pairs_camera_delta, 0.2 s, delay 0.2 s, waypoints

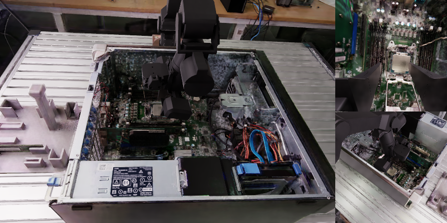R -14 -18 609, -37 61 70, -15 -78 61, 50. Camera 511, 8 -67 -74

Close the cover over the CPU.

position x=+17 y=-16 z=-25 rotation rx=+5.1 ry=-9.4 rz=-26.5 grip=-6
